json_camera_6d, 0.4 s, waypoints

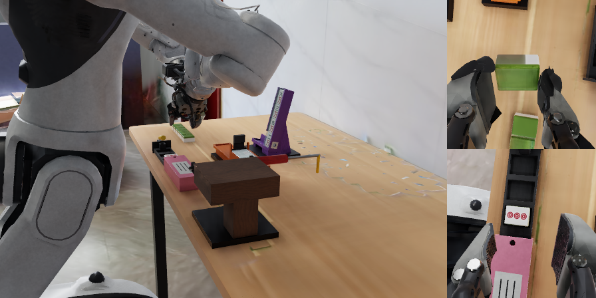R -116 -75 1243, -35 48 80, 89 -8 44, 52. L -83 -114 1415, 36 88 -32, -89 22 -40, 34. Camera 442, 0 -95 -31
{"right": {"position": [-0.116, -0.075, 1.243], "rotation": [-0.275, -0.871, 0.407, 0.894, -0.077, 0.441], "gripper": 0.052}, "left": {"position": [-0.083, -0.114, 1.415], "rotation": [0.284, -0.428, -0.858, -0.889, 0.218, -0.403], "gripper": 0.034}}

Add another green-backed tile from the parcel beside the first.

{"right": {"position": [-0.134, -0.041, 1.262], "rotation": [-0.333, -0.636, 0.696, 0.925, -0.078, 0.372], "gripper": 0.052}, "left": {"position": [-0.091, -0.087, 1.443], "rotation": [0.339, -0.031, -0.940, -0.925, 0.171, -0.339], "gripper": 0.000}}
